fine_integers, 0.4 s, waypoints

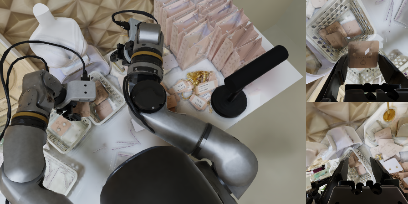R 395 -98 145, 48 32 -81, -43 -72 -54, 44. L 342 71 114, -10 -16 -98, -92 39 3, 55. Camera 49 6 743, 29 -18 -94, -54 -84 0
39481,-9847,14471,-24911,7861,-5277,4360,34198,7099,11382,16328,-24696,1181,5460

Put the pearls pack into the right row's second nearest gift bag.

39200,-5887,13173,-23150,6651,-4383,4422,33779,8215,11211,18425,-22076,1427,5138
